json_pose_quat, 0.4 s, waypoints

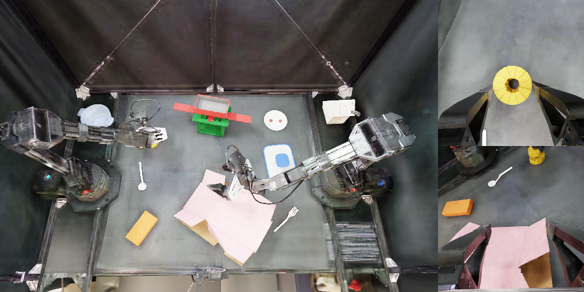R -17 3 147, 28 82 -49, 86 -45 -25, 73. L 185 266 48, 48 14 -87, 23 -97 -3, 54. Camera -308 4 1033, 42 -2 -91, -2 -100 1
{"right": {"position": [-0.017, 0.003, 0.147], "rotation": [0.349, -0.770, -0.393, -0.362], "gripper": 0.073}, "left": {"position": [0.185, 0.266, 0.048], "rotation": [0.044, -0.960, -0.108, -0.254], "gripper": 0.054}}

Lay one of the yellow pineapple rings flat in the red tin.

{"left": {"position": [0.190, 0.193, 0.177], "rotation": [-0.038, -0.967, 0.046, -0.247], "gripper": 0.014}}
